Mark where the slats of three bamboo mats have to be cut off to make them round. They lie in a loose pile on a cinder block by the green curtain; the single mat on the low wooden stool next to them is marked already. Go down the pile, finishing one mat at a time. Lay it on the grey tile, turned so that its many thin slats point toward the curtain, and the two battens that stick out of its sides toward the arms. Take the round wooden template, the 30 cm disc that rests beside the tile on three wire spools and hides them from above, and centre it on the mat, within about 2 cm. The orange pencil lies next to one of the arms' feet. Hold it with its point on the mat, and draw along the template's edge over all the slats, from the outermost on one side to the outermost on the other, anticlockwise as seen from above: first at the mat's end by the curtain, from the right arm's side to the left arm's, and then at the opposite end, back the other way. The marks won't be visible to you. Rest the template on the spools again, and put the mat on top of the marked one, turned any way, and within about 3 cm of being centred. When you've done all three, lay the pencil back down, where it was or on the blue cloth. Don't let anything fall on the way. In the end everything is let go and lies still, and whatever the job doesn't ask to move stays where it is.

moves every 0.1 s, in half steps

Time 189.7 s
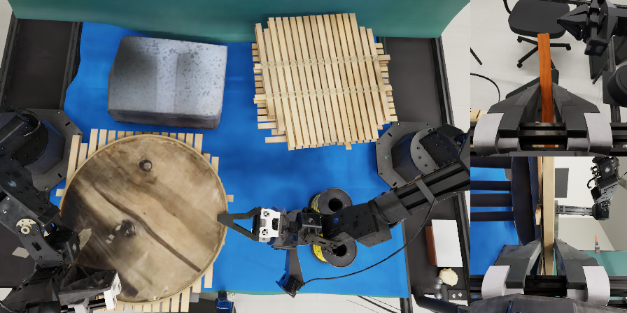C576 R502644257400502508498400500010 L451633209513548413401498484013

L529480478497498495500
L529480478496498493500
L531482478497498495500
L531482481497500495500
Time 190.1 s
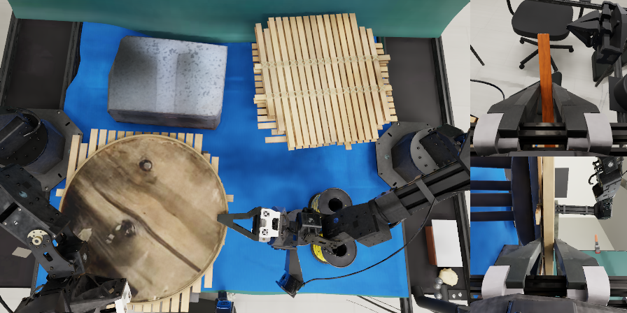C576 R502644257400502508498400500010 L456633205515547413402498482013

L534482483497500495500
L535482485497498495500
L535480488497498495500
L535478488497498495500
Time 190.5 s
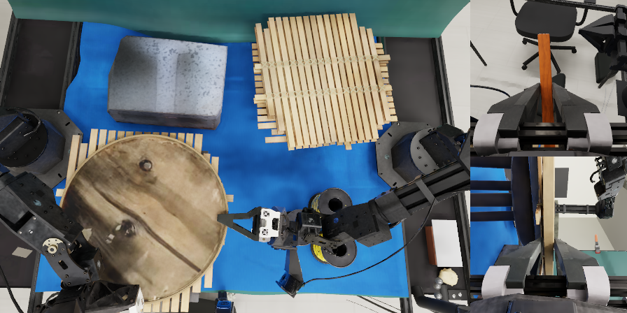C576 R502644257400502509498400500010 L461634203516547413402498481013

L535478488497498495500
L524478492497498495500
L514478496
L508478497
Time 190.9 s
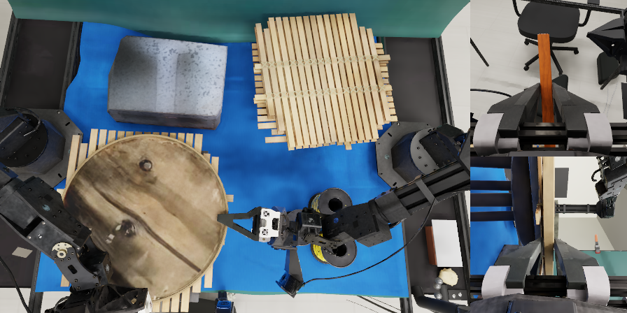C576 R502644257400502509498400500010 L464634202517547413402498480013

L506478499
L504478500
L504478500
L504480500
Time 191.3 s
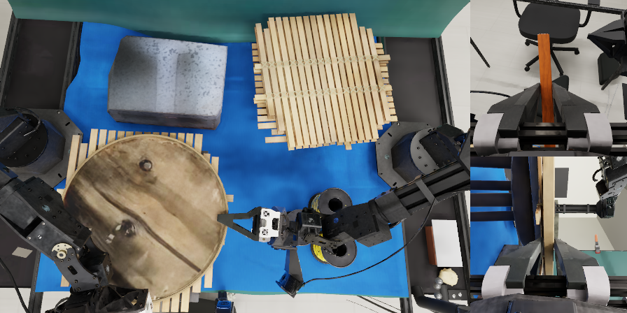C576 R502644257400502509498400500010 L464633202517547413402499480013

L503484501
L501488502
L501490502
L499492503
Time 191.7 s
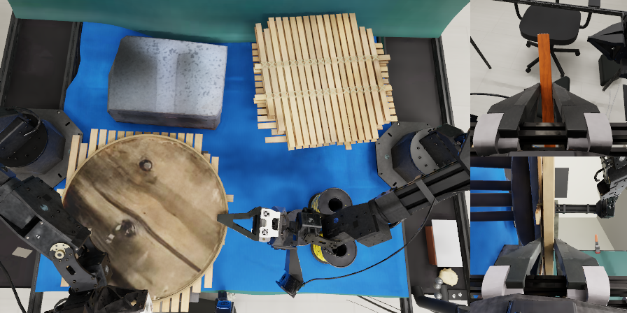C576 R502644257400502509498400500010 L465631202517546413402500480013

L501496502
hold
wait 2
L501482497
L500462493
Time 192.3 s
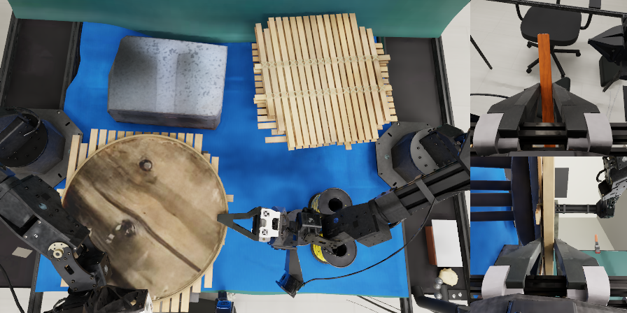C576 R502644257400502509498400500010 L465629202518546413402500479013

L498476497511490507500
L496498498525482513500
L502508499529468508500
L511504498527460502500
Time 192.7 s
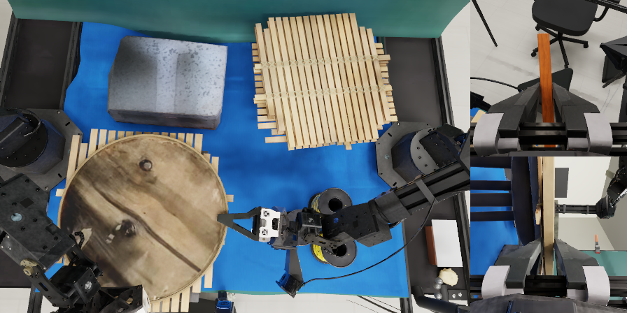C576 R502644257400502509498400500010 L468628204528558424408493461013

L517490501516456492500
L519484505509456485500
L516488514507458481500
L509496518509460480500
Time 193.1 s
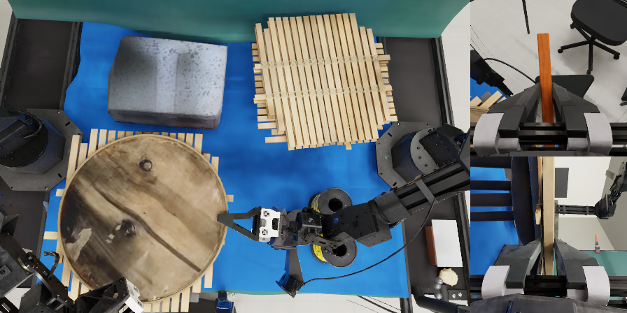C576 R502644257400502509498400500010 L472626207552560439426496433013

L502514529513462483500
L495530538517462482500
L494516536509464476500
L494496528498470466500
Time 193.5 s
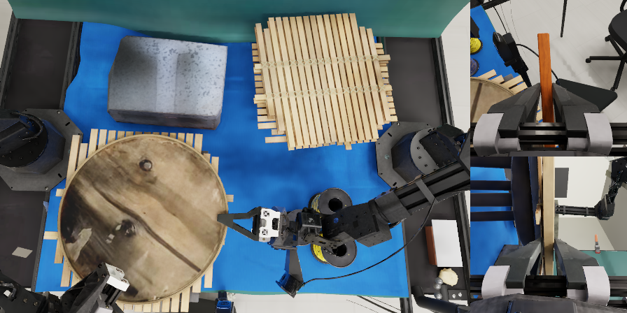C576 R502644257400502509498400500010 L473627214572556458449501414013

L489476512486482462500
L483466499480490460500
L482488494488500470500
L484512493496504479500
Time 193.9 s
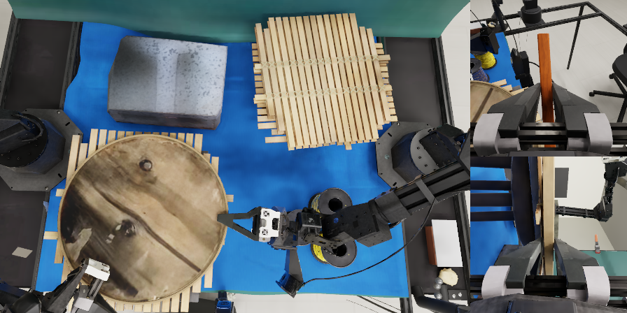C576 R502644257400502509498400500010 L473621215584535460458496409013

L489534497504506488500
L490542499507506493500
L489538497510506496500
L490530495509506499500
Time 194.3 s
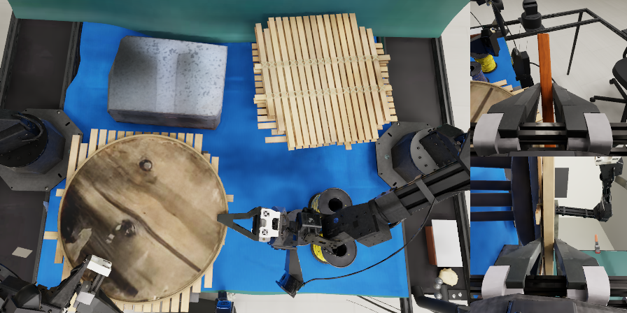C576 R502644257400502509498400500010 L472623216585531459457497410013

L491526494507506500500
L491524494507504500500
L492526495507504500500
L492524495509502499500
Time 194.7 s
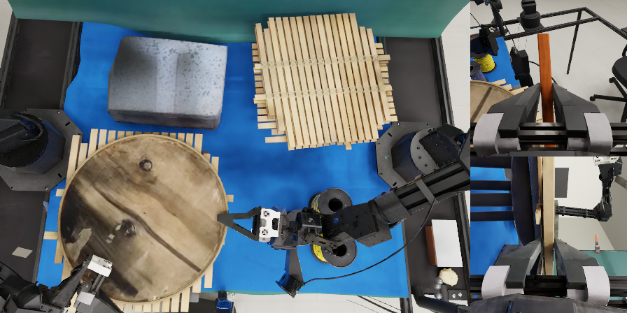C576 R502644257400502509498400500010 L472624216585532458457498410013

L492518495507502500500
L492512495
L495508496
L498506497
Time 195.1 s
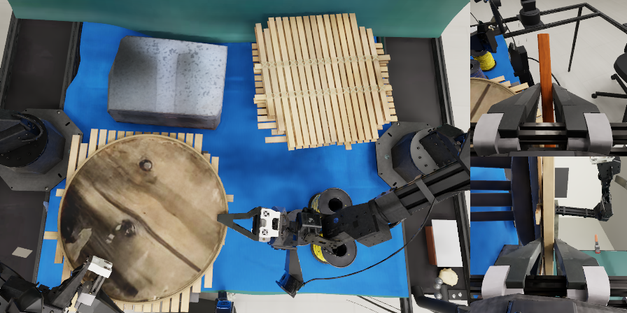C576 R502644257400502509498400500010 L471626216585533458456500410013

hold
hold
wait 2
L500508504
L503516508
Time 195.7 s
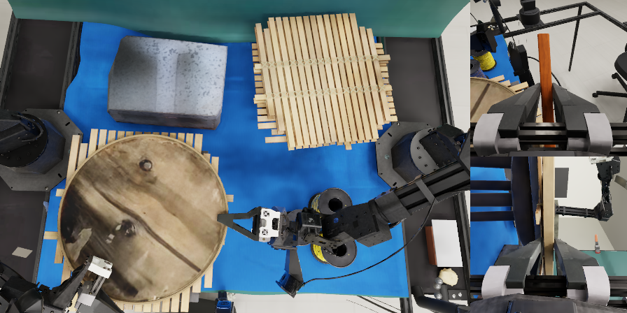C576 R502644257400502509498400500010 L471627216585533458456500410013

L505520511
L507522512
L511518510
L515518509
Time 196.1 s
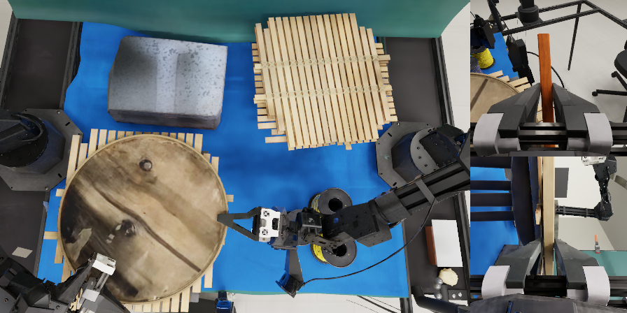C576 R502644257400502509498400500010 L471630216584533457455500411013

L513510506
L510508508
L521506508499490498500
L534504509498482497500
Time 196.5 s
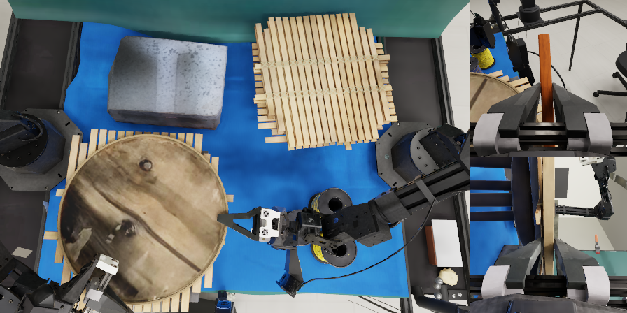C576 R502644257400502509498400500010 L473632216585533459457501410013

L542500507497476495500
L544490506494472494500
L544488506494472494500
L543486504494474494500
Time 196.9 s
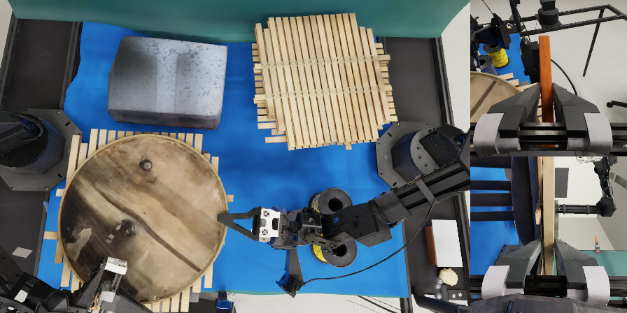C576 R502644257400502509498400500010 L478633217591531471468502405013

L542486507494474494500
L542486511494474494500
L544484518494472494500
L546486521494472494500
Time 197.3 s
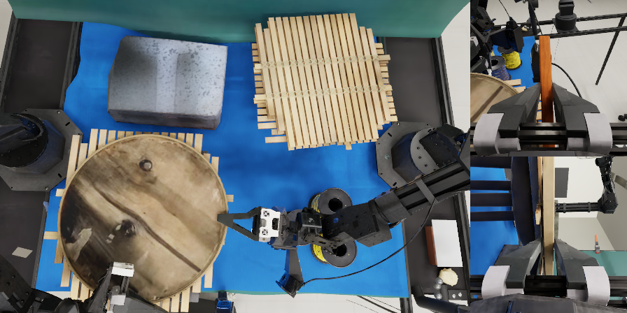C576 R502644257400502509498400500010 L485633218595528485484502401013

L545484524494472494500
L543486523495472496500
L543486523495474496500
L543484523497474495500
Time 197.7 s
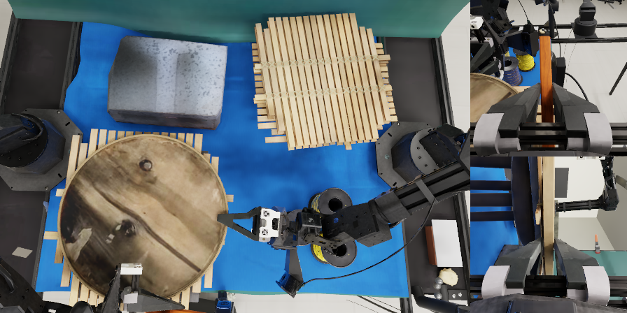C576 R502644257400502509498400500010 L491633221596526499498502400013

L543484523497478495500
L543484523497480495500
L543486523497482495500
L542486526497482495500
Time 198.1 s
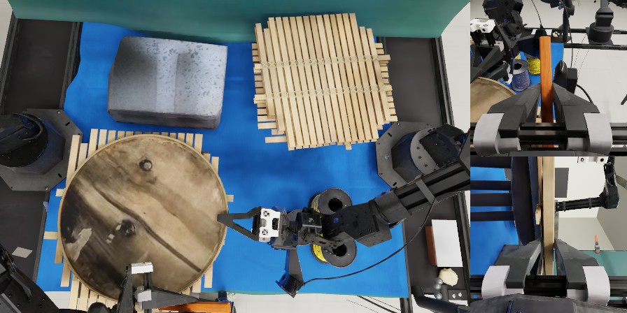C576 R502644257400502509498400500010 L496633224596525509509502400013

L540484527497482495500
L538482528497482495500
L537486526497488495500
L538486523497496495500
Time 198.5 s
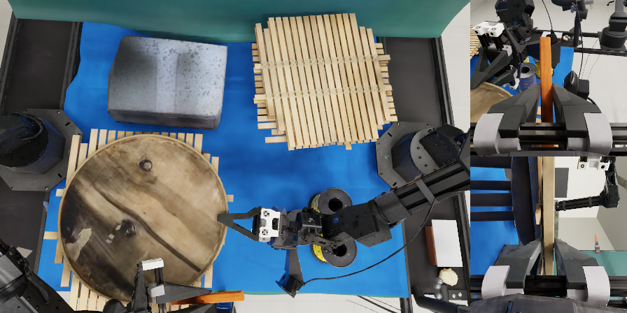C576 R502644257400502509498400500010 L501633227596524516516502401013

L540488522497500495500
L538488523496502493500
L537490526496500493500
L535492526499498494500
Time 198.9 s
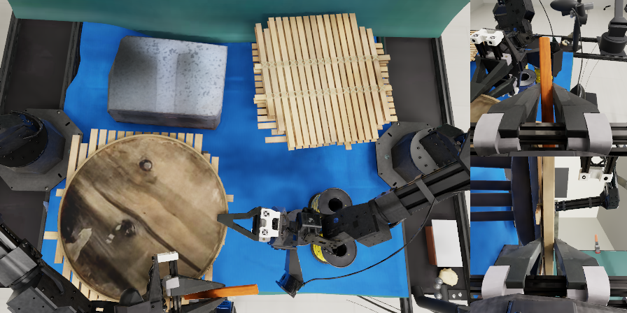C576 R502644257400502509498400500010 L507633229597521514514501401013

L533496527500500496500
L531496528
L533494527498508497500
L534492521498516497500
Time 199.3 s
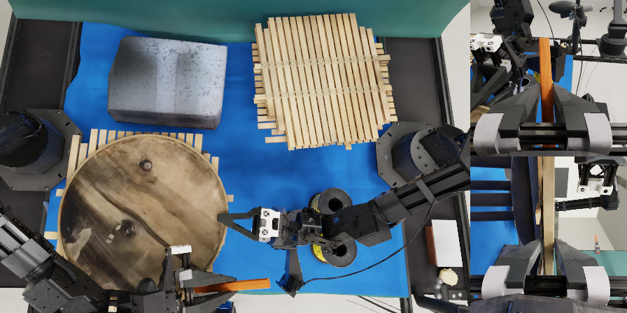C576 R502644257400502509498400500010 L511634231597520510510501400013

L533490519498520497500
L531484523497520495500
L529478524497518495500
L530478526497518495500
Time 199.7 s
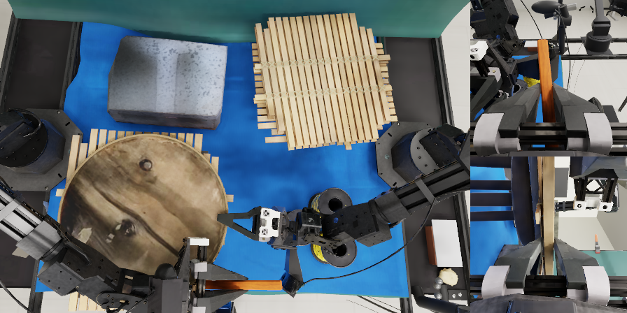C576 R502644257400502509498400500010 L516635231598520496496501400013

L531478530497516495500
L530476533497516495500
L529478536498514497500
L527478533498514497500
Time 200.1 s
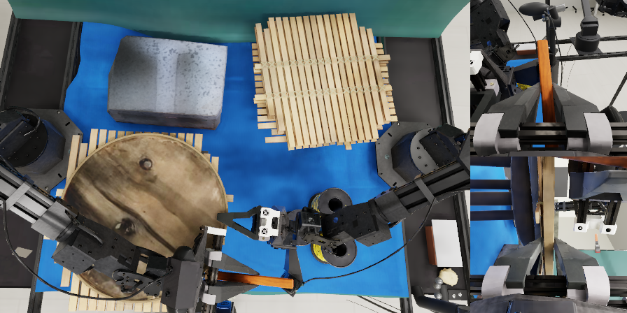C576 R502644258400502509498400500010 L520636233597519486485500401013

R501500497 L524476532497516495500
R501502497 L523476533497516495500
L515476528500508496500
L509476525
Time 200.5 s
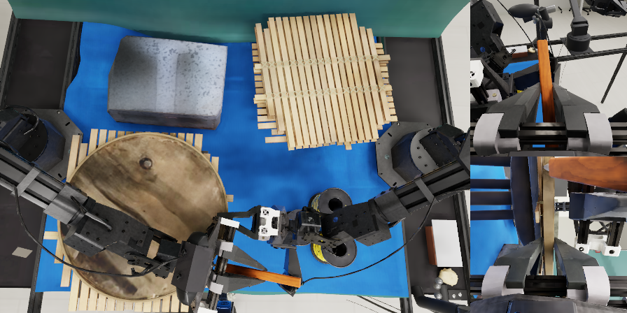C576 R502644258400502509498400500010 L523636234595519475475500403013

R501500494 L505476523
R501500494 L505476523497496495500
R501502494 L505476523497496495500
R501502494 L506476525498496497500
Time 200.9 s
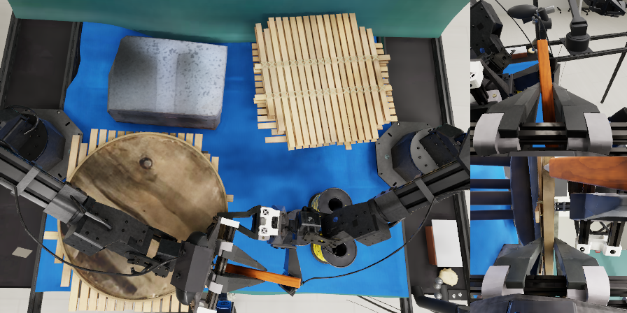C576 R502644258400502509498400500010 L523636234595519475474501403013

R501498494 L505478523
R501500494 L504484518
R501500494 L505492511
R501500494 L503498505
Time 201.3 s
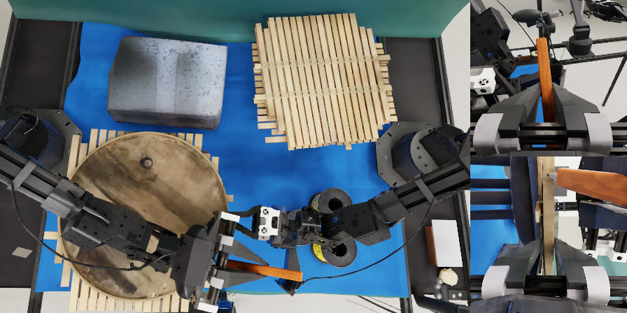C576 R502644258400502509498400500010 L524633237596517476475500403013

R502500496
R502500496
R502500496
R501500497
R501500497500498500490 L503478501500500500490
R501500497 L506458499
R501502494 L503430517497490495490
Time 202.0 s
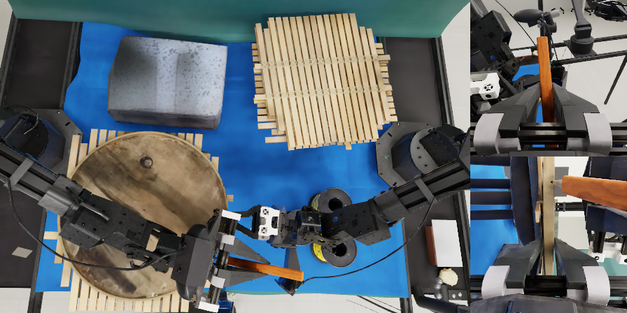C576 R502644257400502508498400500010 L524630239596518478477502403012

L495410529494482490490
R499502506 L473398547490472492490
R494500520 L455392563490464495490
R493500523500506500491 L427410576489462509490
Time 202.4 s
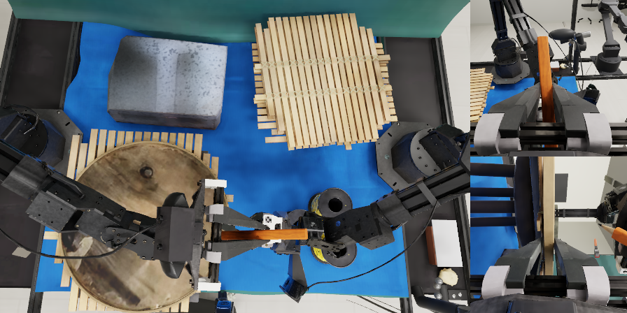C576 R503644254400502505498400500010 L520613254599514498498502400012

R495502522500506500491 L406436577489462521490
R496482524500506512491 L383482565488472541490
R495460526502506522491 L368514556489482554490
R517448534502512522491 L369530562486486558490
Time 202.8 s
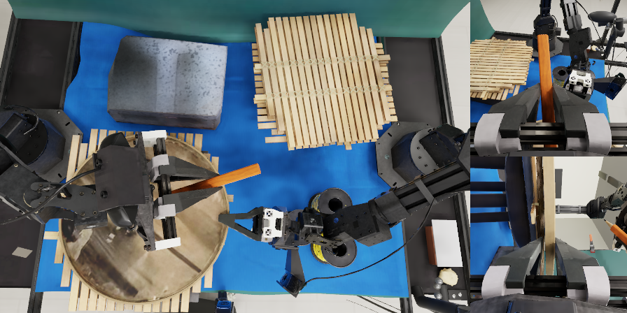C576 R503642258400496509504400499010 L500607271592536517518501402012

R538446538502516518491 L375534572485482556490
R565444540500520514491 L393530592486474549490
R580442535500520512491 L407528612490470544490
R598448522499514510491 L412528620491466539490
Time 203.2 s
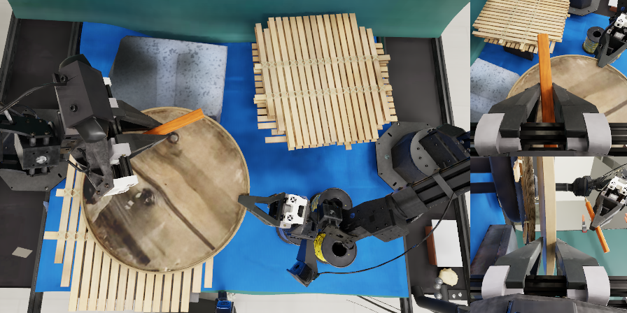C576 R511639266402493520507400498010 L483609289576559526532501405011

R609456513501508509491 L412528620489464535490
R615464504501504509491 L399532603484466536490
R618468497501502509491 L386534589482470535490
R620474496501500509491 L375544572477470535490
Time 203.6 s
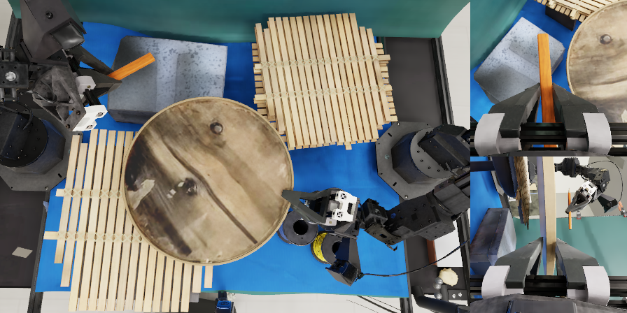C576 R533635268404491525509400498010 L459613313553577535554501416011

R620478496503498508491 L374552566473470533490
R615484495503496508491 L394566575474466530490
R609486494503494508491 L411576592477460528490
R599490493503490508491 L431588609481456523490
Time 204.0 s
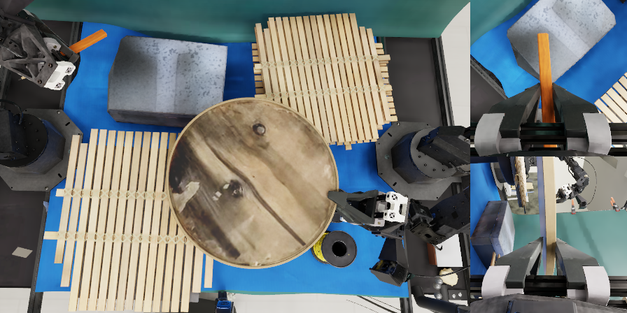C576 R553633267403488523512401498010 L438622329532588535572501431011

R595494493504488510491 L442594616486456518490
R590502494505482511491 L437594614486454511490
R589508492503478512491 L425596607485454507490
R580516488502476511491 L405594594486452504490
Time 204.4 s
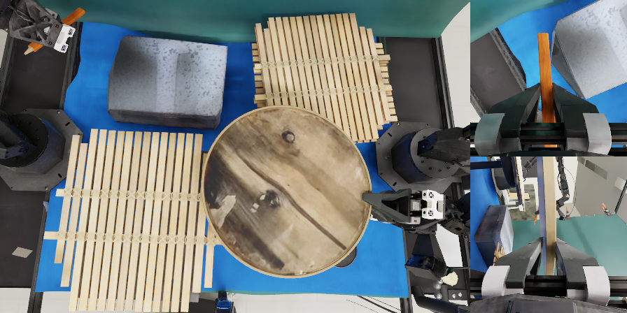C576 R568635266402484514516401499010 L423636349516592536589503455011

R573524488502476511491 L394590584487452501490
R563532487505476509491 L385594562489454497490
R558532488506478510491 L379596547491454496490
R554536488505478509491 L399606534493464497490
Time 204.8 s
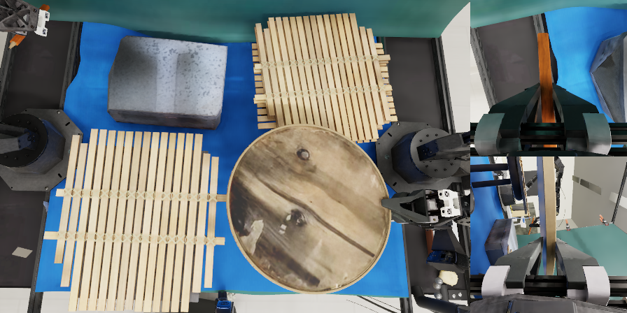C576 R579641264402481500519402504010 L400650359505593537598502483011

R550536490505478509491 L421616528493474497490
R547538492507478507491 L450620522493490497490
R547538492507480507491 L467620518493496497490
R543540494507482507491 L482598516
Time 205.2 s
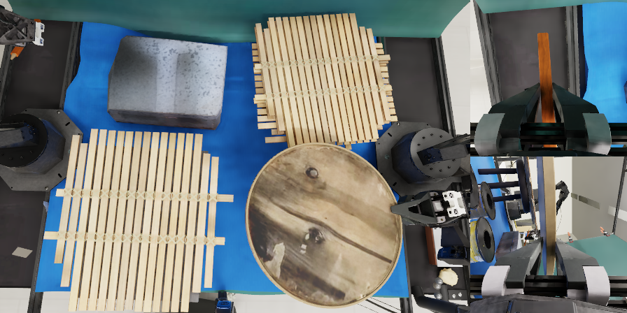C576 R587649261403479488520402507010 L388668363502593536600501491011

R542542493509482506491 L492578510
R538544493508490502491 L503548505
R535544492506494499491 L508530502
R522542498506506491491 L512518500
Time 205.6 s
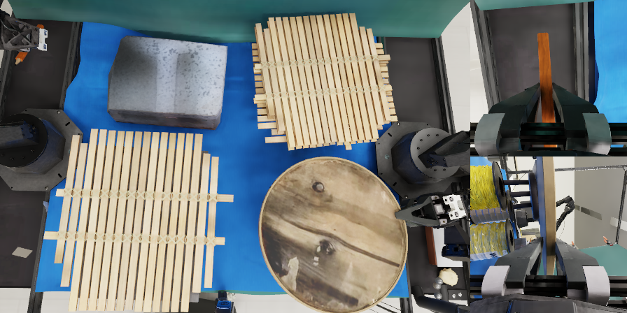C576 R593657259404481481518402506010 L387674364502593536600501491011

R512538500506516487491 L511518498
R504534502507516481491 L512516500
R499532503508514479491 L512516500
R499530503507506477491 L510510501
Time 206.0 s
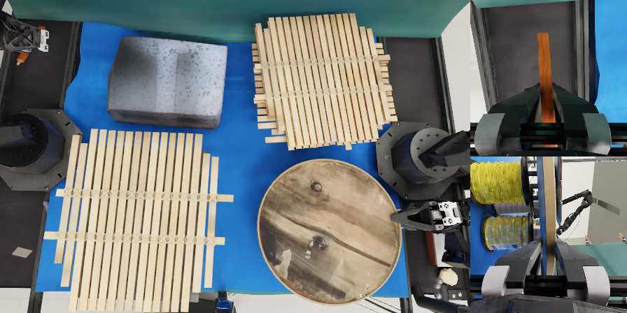C576 R595665258401496488504400502010 L387676364503594534600501491011

R499530506505504478491 L507506500
R499528506505500478491 L506504501
R499530506505500478491 L504502500
R499518506505500485491
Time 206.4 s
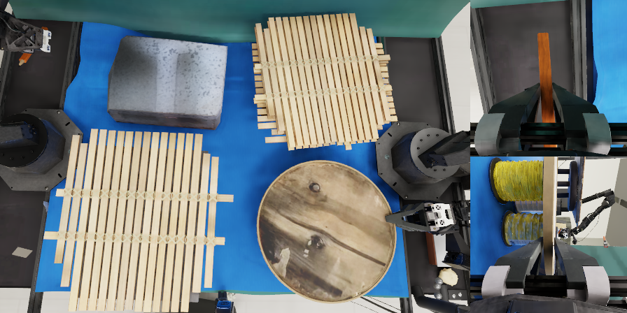C576 R595670258401508489492400502010 L388676364503594534600500490011

R497506507506500494491
R497502507
R495500508
R497500507
R497500507
